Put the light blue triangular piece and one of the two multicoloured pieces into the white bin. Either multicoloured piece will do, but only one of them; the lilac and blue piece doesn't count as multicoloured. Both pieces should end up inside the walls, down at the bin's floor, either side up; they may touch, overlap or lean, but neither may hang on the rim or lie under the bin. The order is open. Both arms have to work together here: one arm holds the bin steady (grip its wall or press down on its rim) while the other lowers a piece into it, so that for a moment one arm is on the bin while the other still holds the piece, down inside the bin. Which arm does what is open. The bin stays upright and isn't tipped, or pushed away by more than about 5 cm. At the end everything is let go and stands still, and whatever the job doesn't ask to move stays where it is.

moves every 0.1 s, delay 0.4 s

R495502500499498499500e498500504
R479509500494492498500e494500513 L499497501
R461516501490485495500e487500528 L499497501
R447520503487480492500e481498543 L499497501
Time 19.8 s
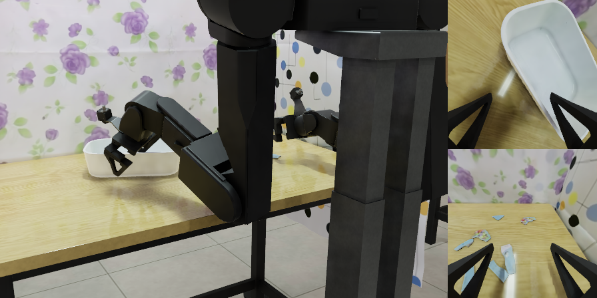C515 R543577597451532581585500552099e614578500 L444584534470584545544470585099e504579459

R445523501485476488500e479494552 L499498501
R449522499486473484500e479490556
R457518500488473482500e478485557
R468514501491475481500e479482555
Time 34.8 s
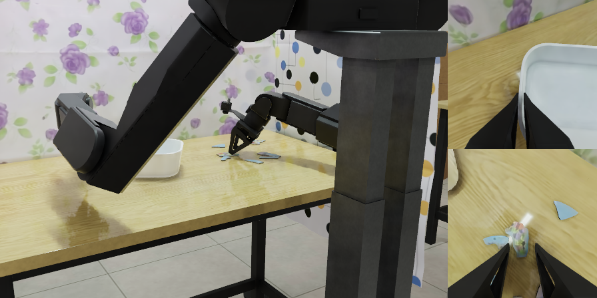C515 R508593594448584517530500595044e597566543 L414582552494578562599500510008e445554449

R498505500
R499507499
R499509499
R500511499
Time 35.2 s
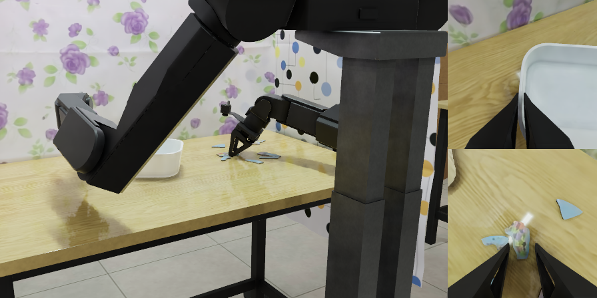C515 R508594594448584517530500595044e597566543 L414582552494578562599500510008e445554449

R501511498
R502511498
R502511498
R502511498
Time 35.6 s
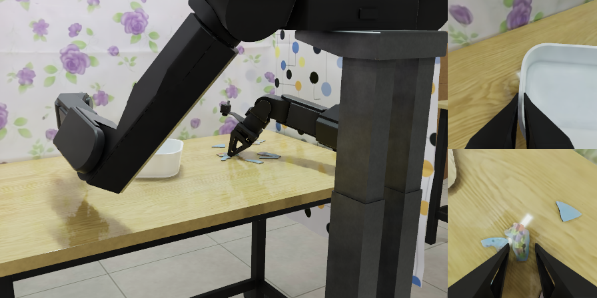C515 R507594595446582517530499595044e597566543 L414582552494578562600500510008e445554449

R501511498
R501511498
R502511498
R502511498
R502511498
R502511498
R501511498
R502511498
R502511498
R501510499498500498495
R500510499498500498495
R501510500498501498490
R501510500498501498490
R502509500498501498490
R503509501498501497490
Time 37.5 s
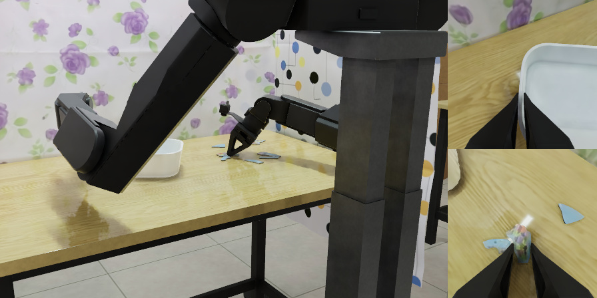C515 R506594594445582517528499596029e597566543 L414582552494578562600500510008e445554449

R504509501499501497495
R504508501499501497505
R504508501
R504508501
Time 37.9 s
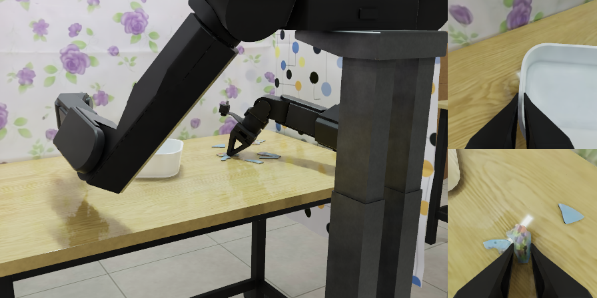C515 R506594594445582517529499596028e597566543 L414582552494578562600500510008e445554449

R504508502
R504508501
R504508502
R504508502
R504508502
R504508501
R504508501
R504508502
R504508501
R503501501
R502495500
R501484500500501502500
R498473500502500507500
R498467501503500509500
R498461502505500509500
R499471503504500507500
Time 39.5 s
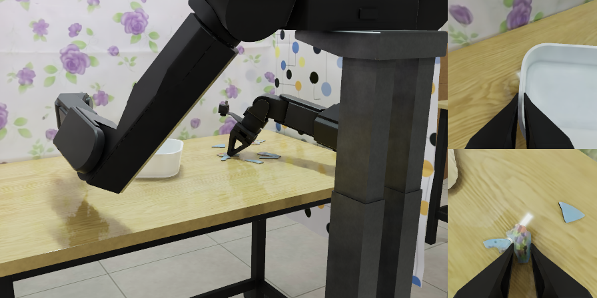C515 R507594593448584516530500596028e596566543 L414582552494578562600500510008e445554449

R500483502503500504500
R502491502
R501490502
R501490502502500502500
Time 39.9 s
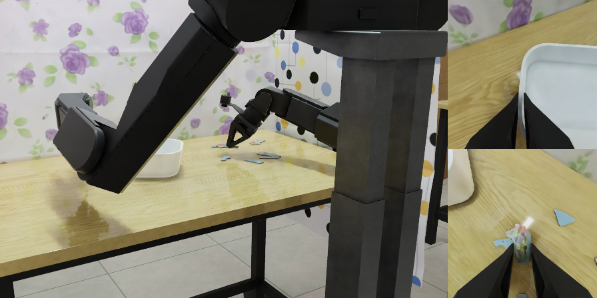C515 R505585592441579517529501596028e597567542 L414582552494578562600500510008e445554449

R500489502502500503500
R501492503
R502496502
R502498501
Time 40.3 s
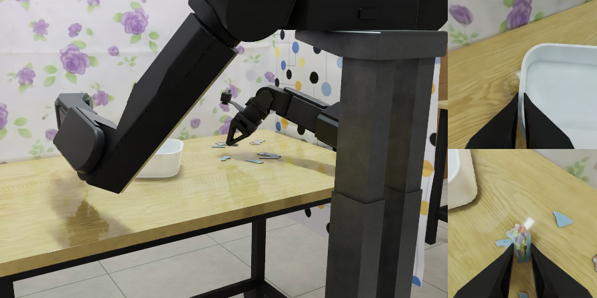C515 R505585592441579517529501596028e597567542 L414582552494578562600500510008e445554449

hold
hold
hold
hold
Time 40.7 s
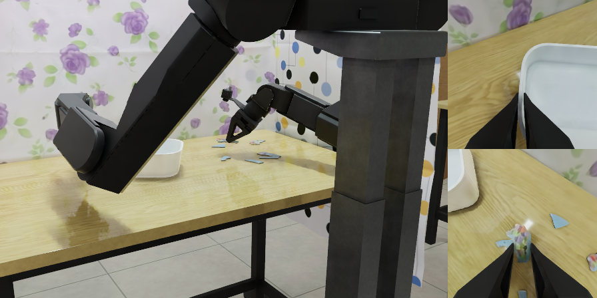C515 R506583593440578518529500596028e597567542 L414582552494578562600500510008e445554449

R491494494499497497500
R483488487499493493500
R467475481500488492500
R453464476500484492500
R451467475500485493500e462474531
R459477478499487493500e469472530
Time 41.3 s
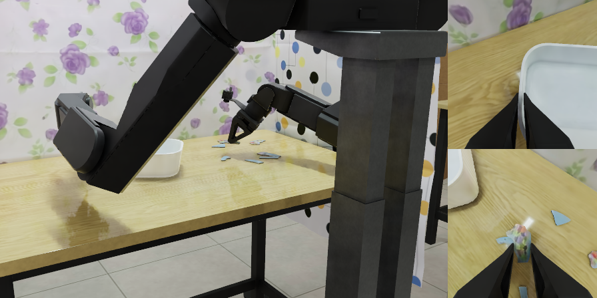C515 R507584591446583515527501596028e595565544 L414582552494578562600500510008e445554449

R475489485501489491500
R473491487500494494500
R465489479499495496500e472479515
R461487475499493497500e471475517
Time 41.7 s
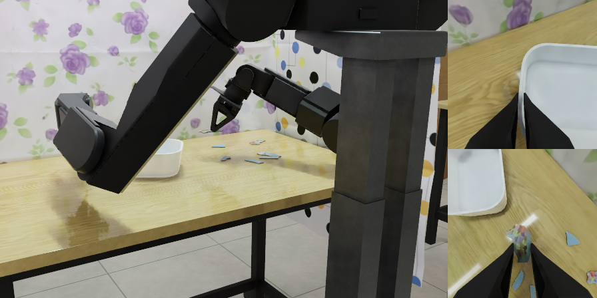C515 R492572580453588503506500600028e584559552 L414582552494578562600500510008e445554449

R466490481503495496500
R466495480501498498500
R463497474501497498500e469482504
R463500476501497498500e470478508
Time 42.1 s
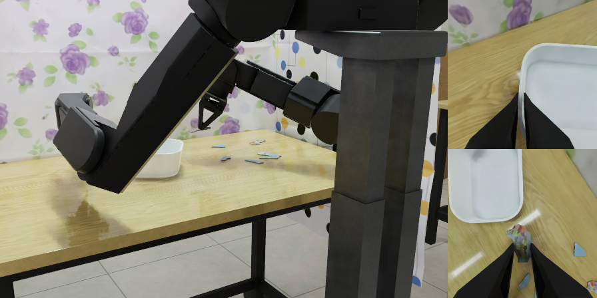C515 R483569573459591499499501600028e576553557 L414582552494578562600500510008e445554449

R467503482503497497500
R467508480501498497500
R473519481501498494500e471482500
R481523490502499492500e476478505
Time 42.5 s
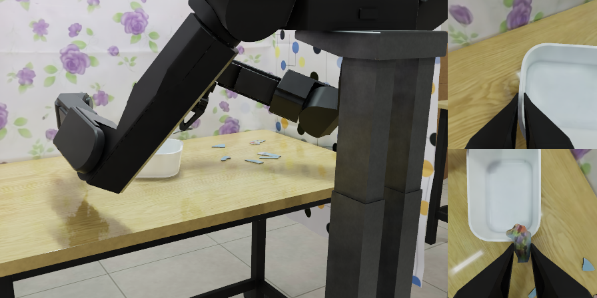C515 R471569565460592498497501600028e566548558 L414582552494578562600500510008e445554449

R489523499504499490500
R493514501502501494500
R492510498501499496500
R494509500502499497500e489482507
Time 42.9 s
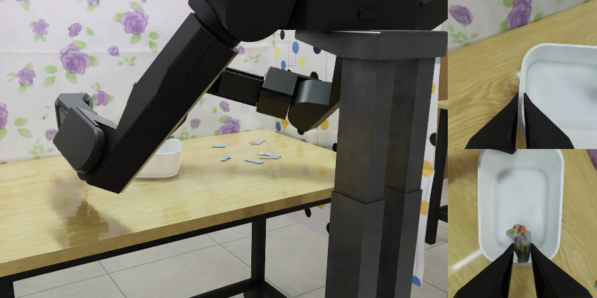C515 R462576557465594497495501600028e558544557 L414582552494578562600500510008e445554449

R496512502502500496500e489480509
R499507507505499495500
R500507510503501496500
R498506506502500497500
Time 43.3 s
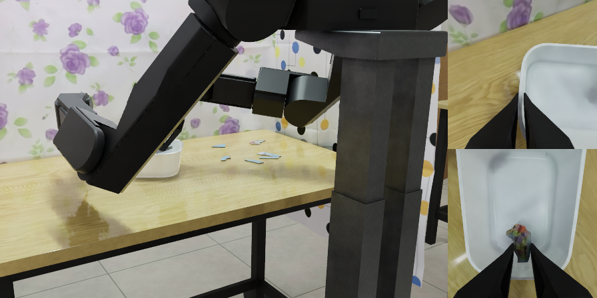C515 R460583555470595495496504600028e554540558 L414582552494578562600500510008e445554449

R497503505e493485506
R497503505e493483507
R498501509505499498500
R500503510503501498500
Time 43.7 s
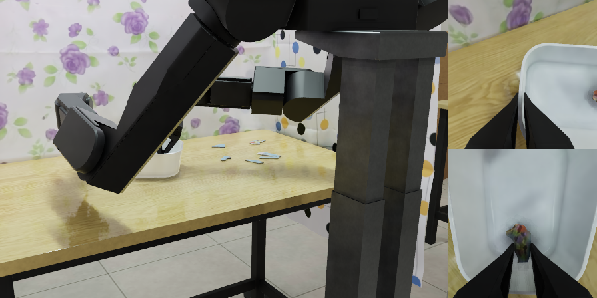C515 R461586556475597497495502600028e552537559 L414582552494578562600500510008e445554449

R500502509502501499514
R499499507502501499513
R499499507502501499508e496488505
R499499506e496488505
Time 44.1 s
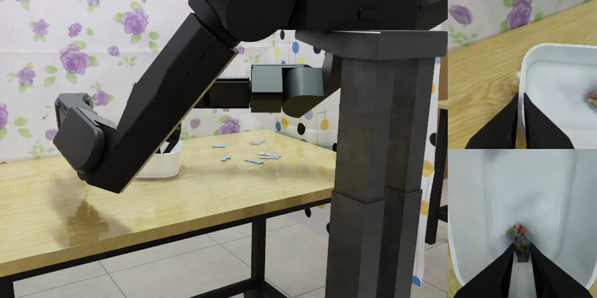C515 R460588555475597496494502600028e551535560 L414582552494578562600500510008e445554449

R500497511505500498500
R500496511504500499500
R500497507
R500500504
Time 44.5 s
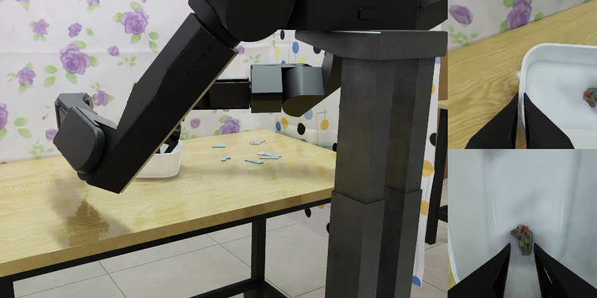C515 R460589553475597495494504600040e550534560 L414582552494578562600500510008e445554449

R500501502
hold
hold
hold
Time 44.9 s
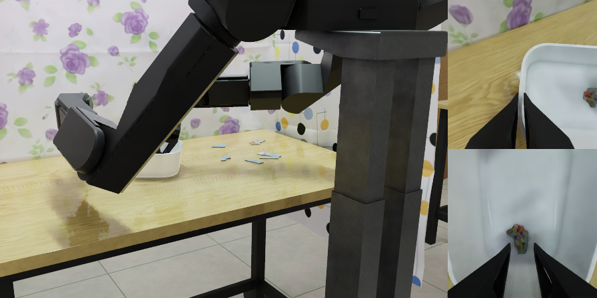C515 R460588556475597498495501600040e550532561 L414582552494578562600500510008e445554449

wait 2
R500485500499501505500
R499470500499501509500
R505457507499501512500
R507451511499501514500
R513463520500500508507e526487520
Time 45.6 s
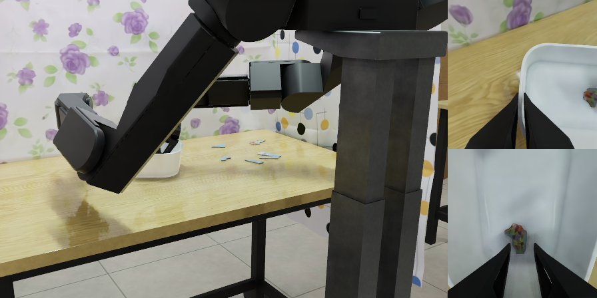C515 R460588557475597499496500600040e552532563 L414582552494578562600500510008e445554449

R518479525500501501507e519482518
R518489528501501497500
R520496524500501496505
R520500526500502496505
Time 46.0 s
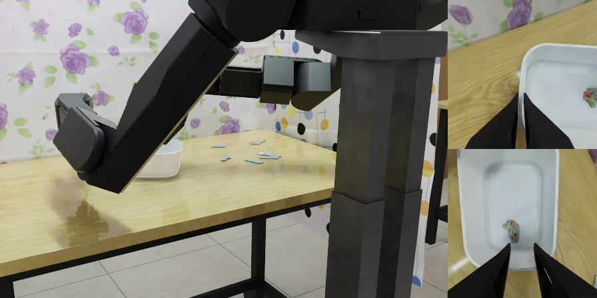C515 R464573563463593498499502600042e560530568 L414582552494578562600500510008e445554449

R521501530499502496500
R522505534499503496505e514485511
R522507534500504496505e512484510
R524509535501503494500
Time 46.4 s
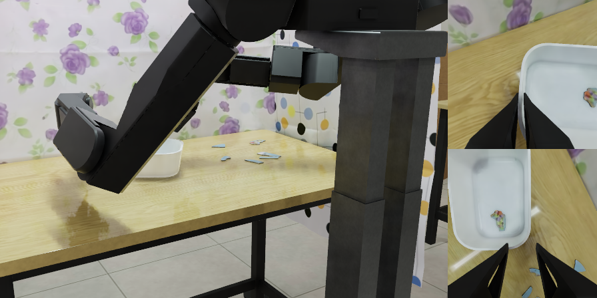C515 R471571573467594500500500600049e566524574 L414582552494578562600500510008e445554449

R522513530499503495505
R521516530500504495505
R522516530500503495500
R522516530499503495505
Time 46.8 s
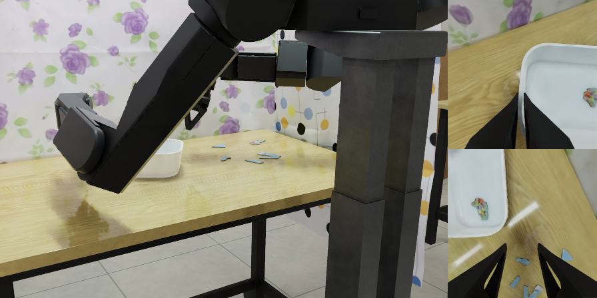C515 R479573586472596500502500600054e570520577 L414582552494578562600500510008e445554449

R522516531499504495505
R522517531500504496500
R522517530500504496505
R521516528499504495505e494492501
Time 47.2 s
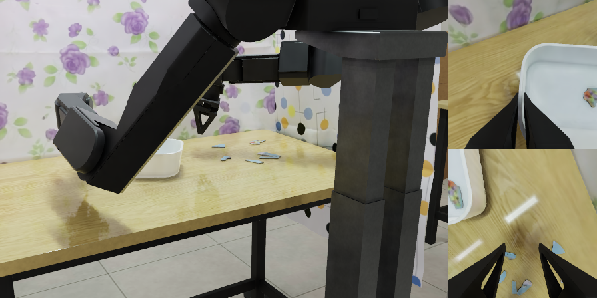C515 R487578597478598501505500600059e572518578 L414582552494578562600500510008e445554449

R518514525500504495500e492492500
R513510519500503496500
R505507508
R500506503
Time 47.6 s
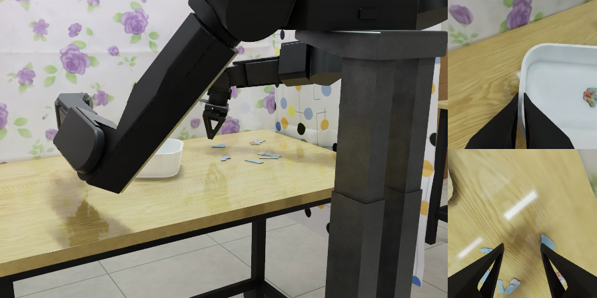C515 R495585608483599501508501600065e572516579 L414582552494578562600500510008e445554449

R497504502500499499500
R499504503
R498503503
R499504503
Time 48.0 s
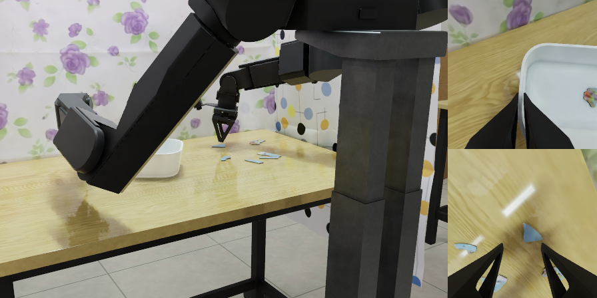C515 R501588615487599501512501599065e571514579 L414582552494578562600500510008e445554449

R499504502500500499500
R498503502
R497503501500499499500
R496502499
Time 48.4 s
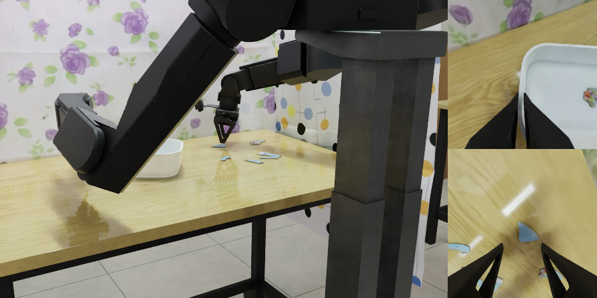C515 R502590618488599501512500599065e569514579 L414582552494578562600500510008e445554449

R495501497
R494500495
R494500495
R494500495
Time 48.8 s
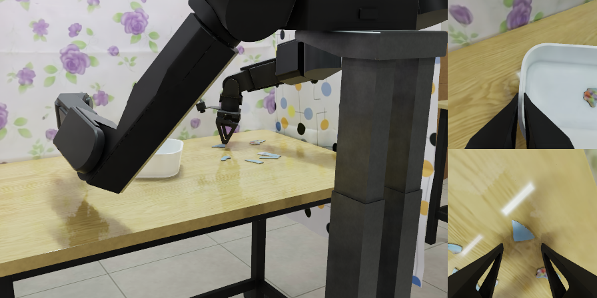C515 R504591620489599501513500599065e567513578 L414582552494578562600500510008e445554449

R494500495
R494500495
R495500496
R498501498
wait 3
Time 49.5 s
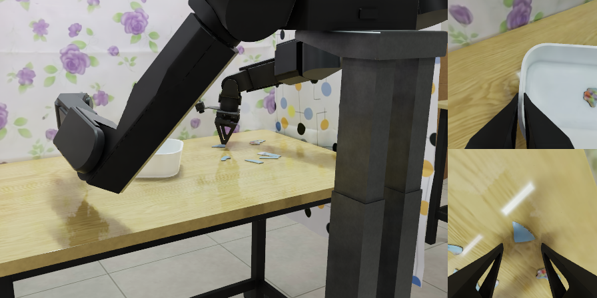C515 R502591619489599501512500599065e566513578 L414582552494578562600500510008e445554449

R500504500500501501495
R500507501500501502495
R501509500500501502500
R503510501
R505512500
R506513499
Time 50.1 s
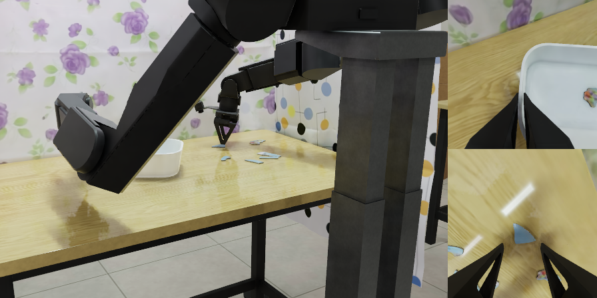C515 R501590620487599502512499599061e566513578 L414582552494578562600500510008e445554449

R505513498
R506513498
R506514497
R506514497
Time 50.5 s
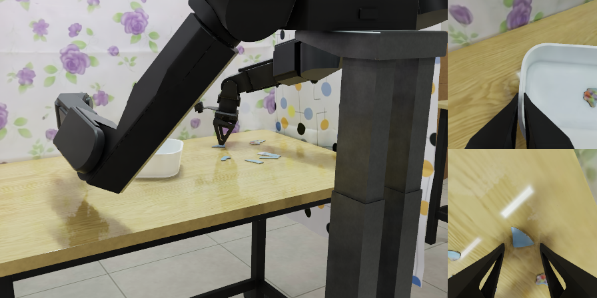C515 R501592620485599503512499599061e565513577 L414582552494578562600500510008e445554449

R506516496
R506516496
R506514496
R506511497
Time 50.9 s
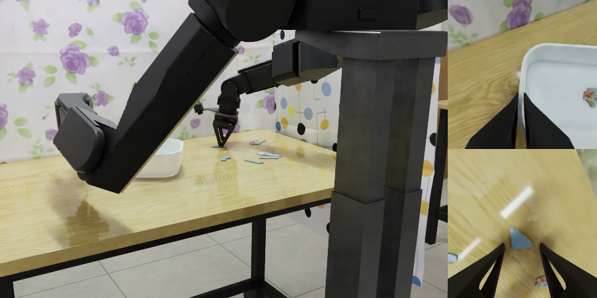C515 R501593621485599503512499599061e563513577 L414582552494578562600500510008e445554449

R506511497
R506511497
R506511497
R506511497
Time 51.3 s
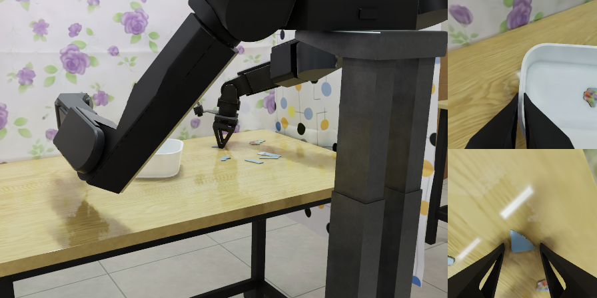C515 R501594621485599503512499599061e562514576 L414582552494578562600500510008e445554449

R506511497
R506511497
R506511496
R506511496
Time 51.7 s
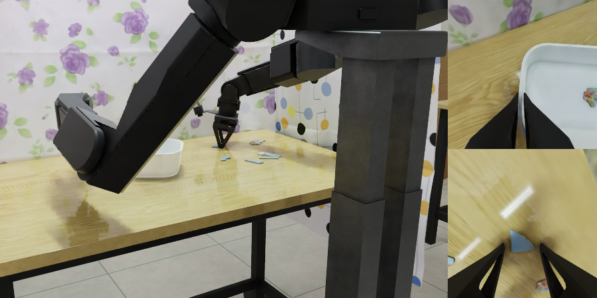C515 R501594621485599503512499599061e562513576 L414582552494578562600500510008e445554449

R506511496
R506511496
R506511496
R507510497498501499495
R507509497498501499495
R507509498499501499490
R507509499499502499490
R507509499499502499490
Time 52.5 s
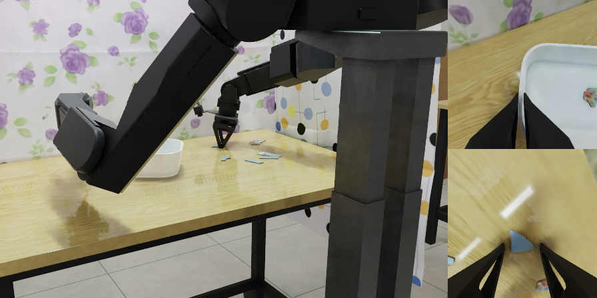C515 R500594620485599502512499599058e562513576 L414582552494578562600500510008e445554449

R507509497498501499490e502505499
R507508497498501499490
R508508498499501499490
R507508498499501499490
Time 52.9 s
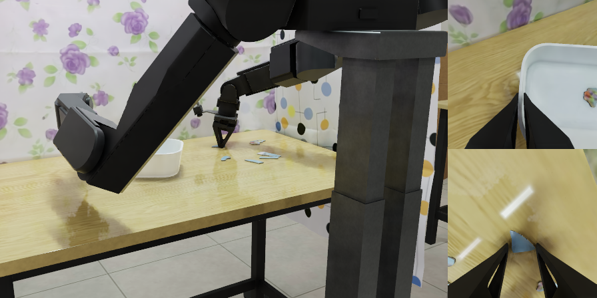C515 R500594620485599503513499599045e562514576 L414582552494578562600500510008e445554449

R506509497498501500495
R506509497498501500495
R506509497498501499495
R506508496499500500505
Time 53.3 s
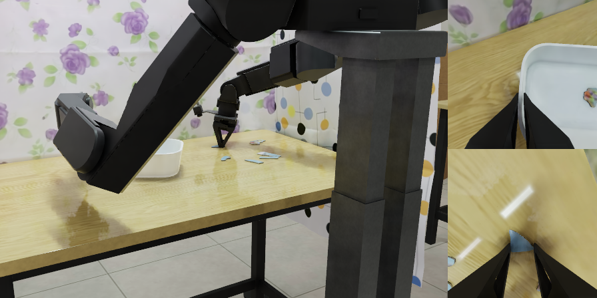C515 R500594620486599503513499599039e562514576 L414582552494578562600500510008e445554449

R505508497
R506508497e500504499
R504508496
R506508497
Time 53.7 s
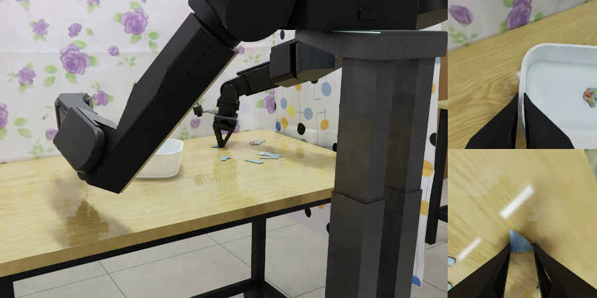C515 R500594620485599503513499599039e562514576 L414582552494578562600500510008e445554449

R506508497
R506508498
R506508498
R505508497
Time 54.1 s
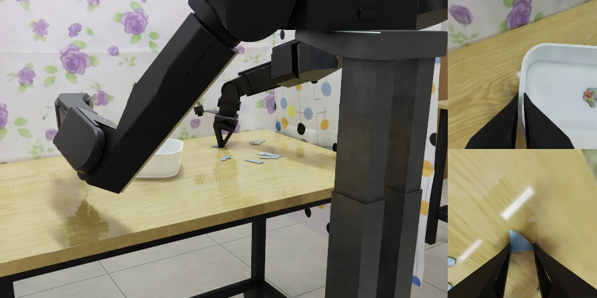C515 R500594620484599503514500599039e563514577 L414582552494578562600500510008e445554449

R505507497
R504507496
R505508497
R505508497
R504501497
R503494496
R502484497500499502500
R498473499501500507500
R494466499501499509500
R490464496501498509500
R489474497501498506500
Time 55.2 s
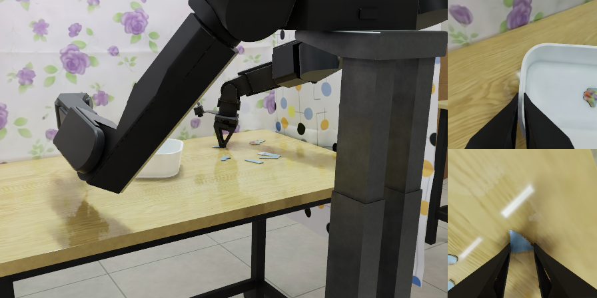C515 R502594619486599502514500599039e567514578 L414582552494578562600500510008e445554449

R491483499501498504500
R495488503
R496488503
R496489504
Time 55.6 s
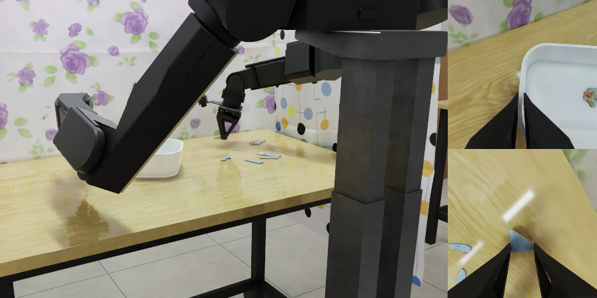C515 R501586617478598502514501599039e575514580 L414582552494578562600500510008e445554449

R497489505
R498491505
R499492505
R498492504
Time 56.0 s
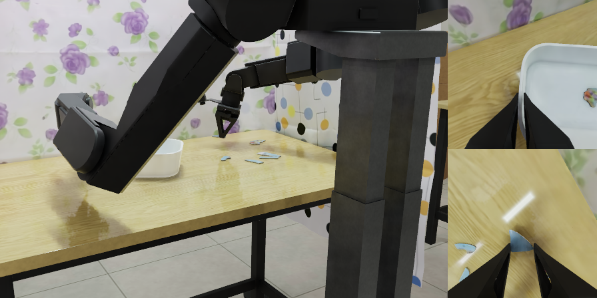C515 R501585617477597502513501599039e576514581 L414582552494578562600500510008e445554449

R498494503
R498497501
hold
hold
